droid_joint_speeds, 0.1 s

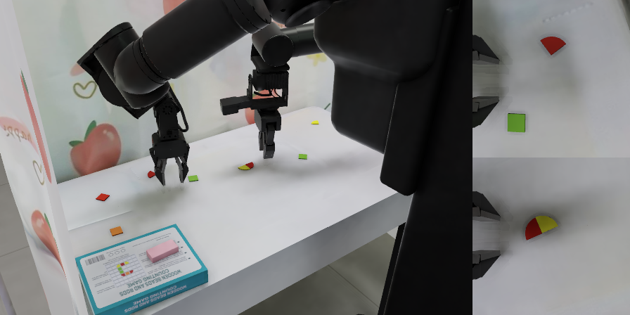R joints -50 -16 77 -85 -47 86 2, 368 -59 42, 2 -1 -100, 91 -41 2, 36. L joints -49 34 -69 -69 96 70 36, 412 215 33, 0 0 -100, -35 -94 0, 39. Camera -466 644 674, 69 -50 -52, -59 -81 0

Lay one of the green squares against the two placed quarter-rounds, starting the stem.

[0.28, -0.13, -0.67, 0.23, -1.70, 0.07, -1.85, 0.66, 0.01, -0.07, 0.03, 0.01, 0.09, 0.00, 0.13, 0.64]
